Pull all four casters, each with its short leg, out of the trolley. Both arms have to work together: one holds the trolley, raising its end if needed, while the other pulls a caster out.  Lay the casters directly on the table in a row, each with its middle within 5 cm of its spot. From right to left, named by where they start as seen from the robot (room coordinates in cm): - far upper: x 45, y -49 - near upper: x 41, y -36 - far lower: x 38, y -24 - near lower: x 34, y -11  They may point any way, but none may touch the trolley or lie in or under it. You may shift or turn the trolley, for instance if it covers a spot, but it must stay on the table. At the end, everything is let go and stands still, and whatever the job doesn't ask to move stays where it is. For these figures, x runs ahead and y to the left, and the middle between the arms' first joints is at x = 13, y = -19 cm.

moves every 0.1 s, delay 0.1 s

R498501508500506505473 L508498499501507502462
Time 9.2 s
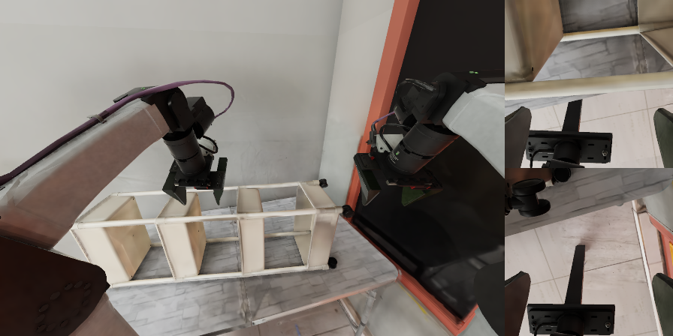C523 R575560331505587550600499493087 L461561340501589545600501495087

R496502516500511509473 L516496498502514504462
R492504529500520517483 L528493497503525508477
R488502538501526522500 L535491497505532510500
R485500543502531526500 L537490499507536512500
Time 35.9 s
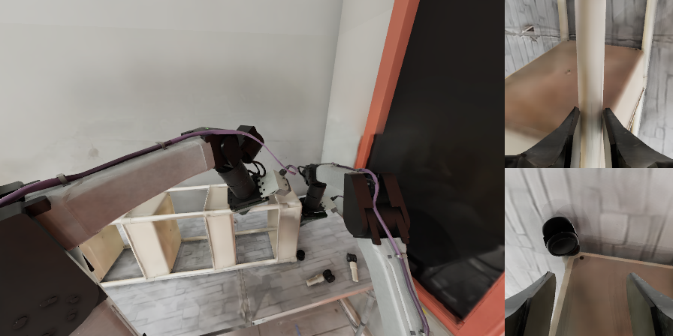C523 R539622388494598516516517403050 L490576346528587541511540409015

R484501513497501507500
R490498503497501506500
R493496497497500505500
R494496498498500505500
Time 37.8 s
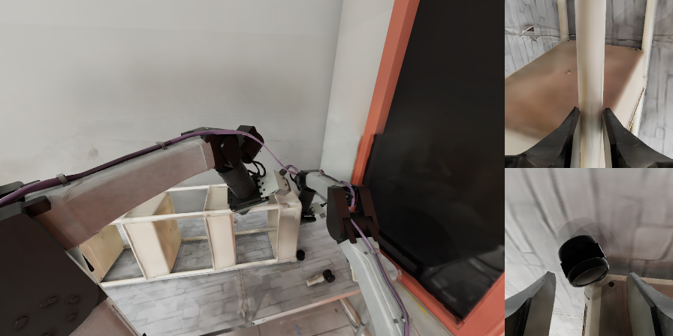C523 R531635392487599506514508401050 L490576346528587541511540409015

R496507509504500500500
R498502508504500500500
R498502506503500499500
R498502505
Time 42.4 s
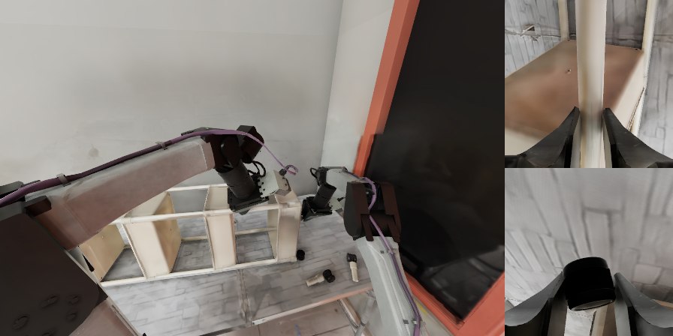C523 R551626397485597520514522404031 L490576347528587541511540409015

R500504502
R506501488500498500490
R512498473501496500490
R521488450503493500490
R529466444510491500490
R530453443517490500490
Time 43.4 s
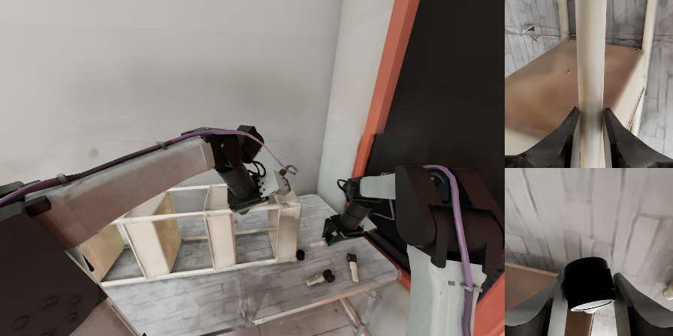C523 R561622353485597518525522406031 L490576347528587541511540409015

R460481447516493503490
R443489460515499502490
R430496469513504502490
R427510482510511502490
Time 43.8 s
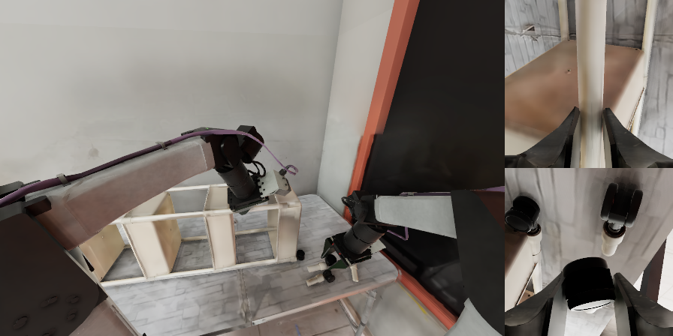C523 R548620334483595525531529410031 L490576347528587541511540409015

R434521491508517501490
R454528504507519501490
R471529513508519502490
R487523520508516502490
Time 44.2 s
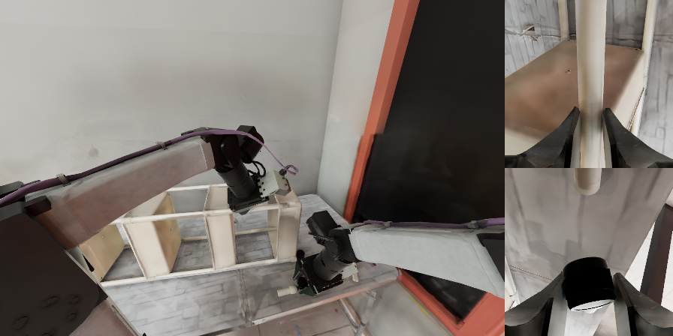C523 R526629325485595527529530409031 L490576347528587541511540409015

R494519519507512502490
R495507518507507502490
R496501515506504502490
R496498512505503502490
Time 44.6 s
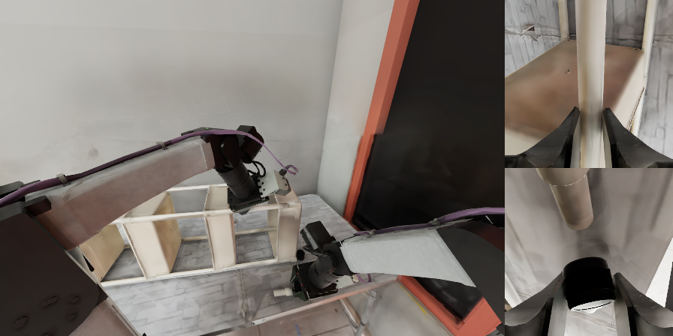C523 R525635327488594531519533408031 L490576347528587541511540409015

R497499508503502501490
R497500506502502501490
R498500504
R498500504
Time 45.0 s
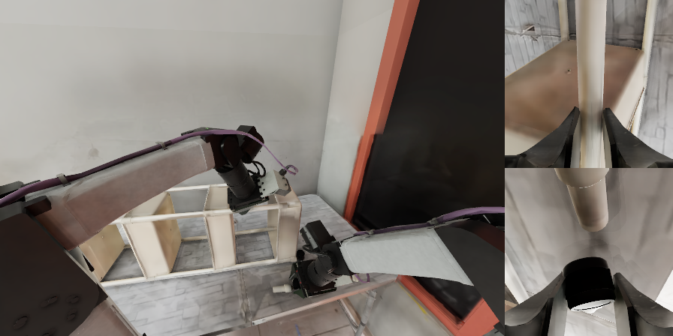C523 R525635329488593534517535408031 L490576347528587541511540409015

R498500503
R499500501
hold
hold
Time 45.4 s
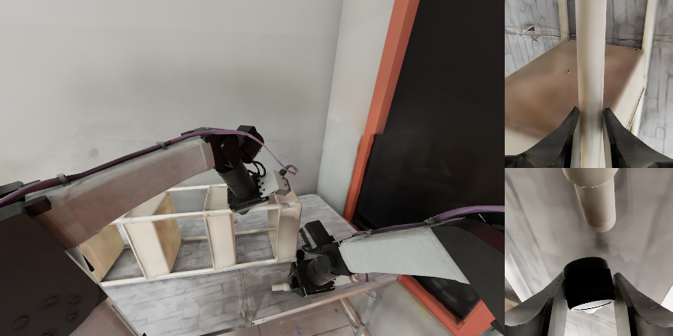C523 R524635330488593535516536408031 L490576347528587541511540409015

hold
R500500499500499500520
R500500499500499500520
R500500500500499500518
hold
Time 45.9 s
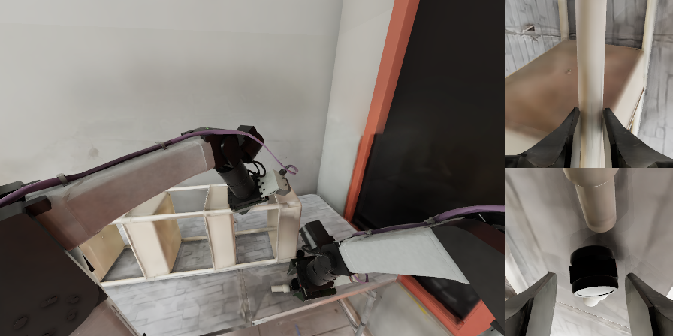C523 R524635330488593535516536408049 L490576347528587541511540409015

hold
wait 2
R506483495500500500505
R511466490499500500505
R524455496496501500500
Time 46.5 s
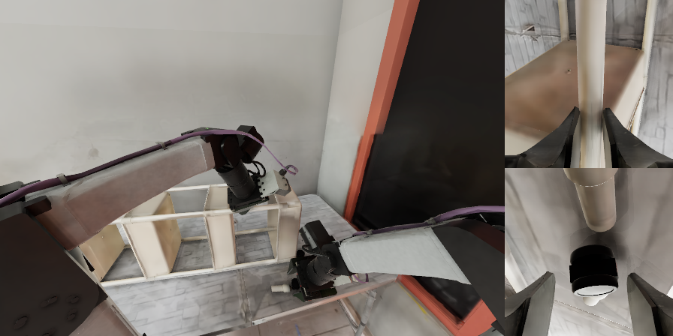C523 R524634329488593535516537408053 L490576347528587541511540409015

R536450505493502500500
R545463524486502500500
R548478532480501500500
R528496539475497501500
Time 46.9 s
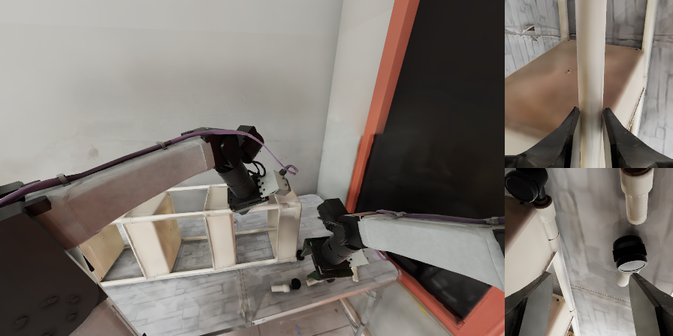C523 R538620338492594533509534406054 L490576347528587541511540409015

R507505540473495503500
R487507530476493504500
R480507522479493504500
R483503501484495503500
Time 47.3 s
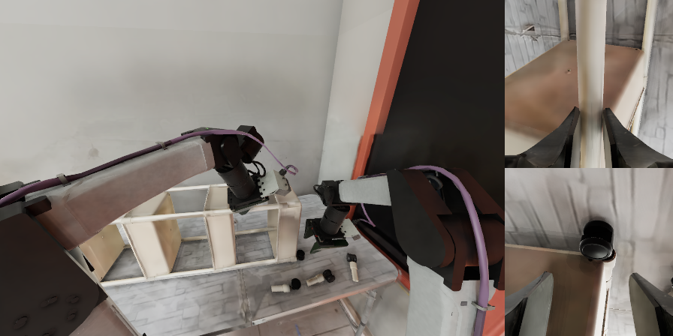C523 R543623357492599514510515402054 L490576347528587541511540409015

R488499490488496503500
R494496484491498503500
R496495487493499503500
R496494491494499503500
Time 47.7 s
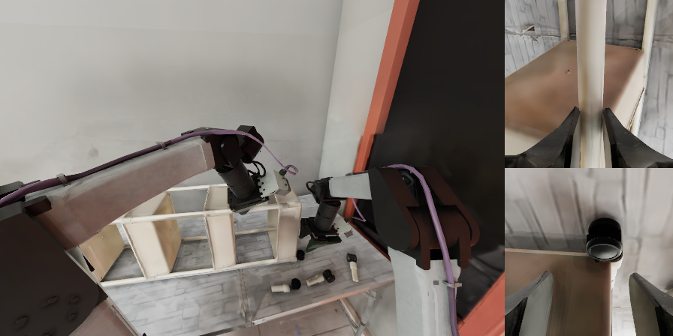C523 R541625358491599506513507401054 L490576347528587541511540409015

R496494492495499502500
R496496494496499502500
R498499494496499501500
R498501495497499501500
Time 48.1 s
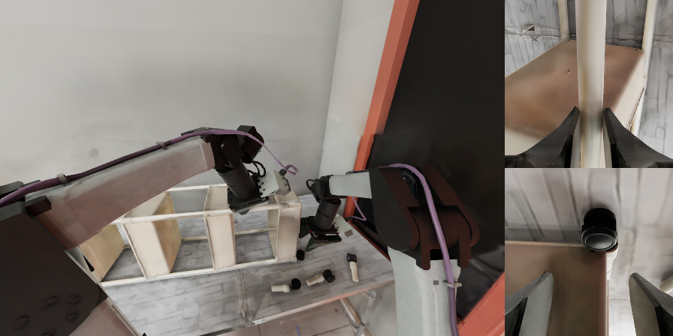C523 R540623357489599503513505401054 L490576347528587541511540409015

R499501498
hold
hold
hold
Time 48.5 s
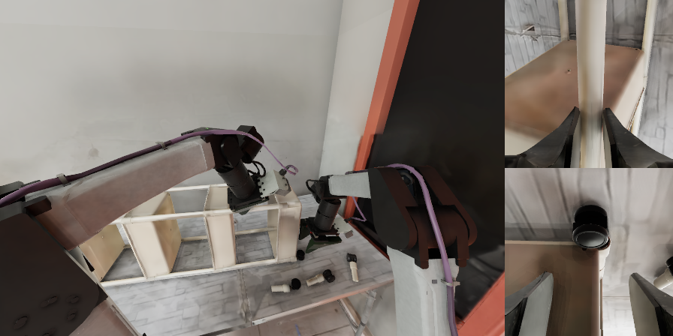C523 R539623356488599501514502401054 L490576347528587541511540409015

hold
R496511501
R491523500500500502500
R488535500
R487543499500501503500
R490537500501502502500
R493527504503503502500
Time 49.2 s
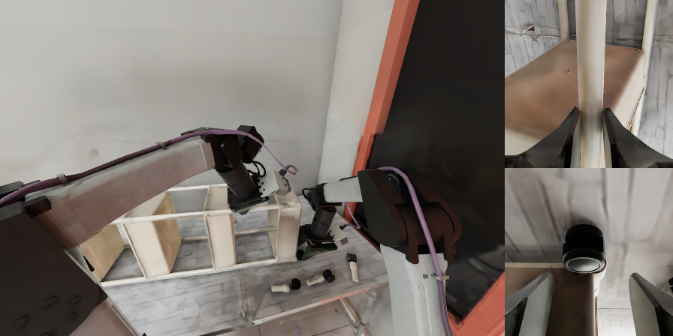C523 R536634354486599497516499401054 L490576347528587541511540409015

R496515506504503502500
R497509506503503501500
R498508503502503501500
R498507501501503501500
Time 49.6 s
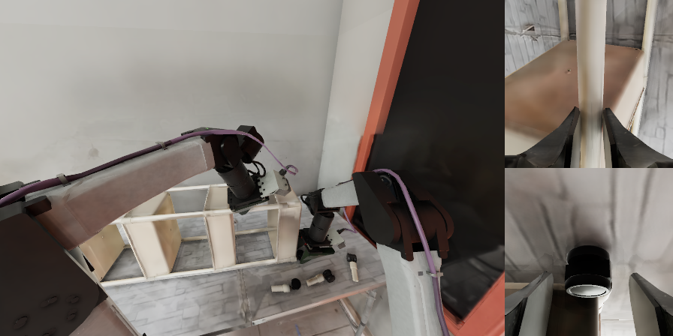C523 R536636355486599500516502401054 L490576347528587541511540409015

R498507500
R498507500
R498505499
R499503500
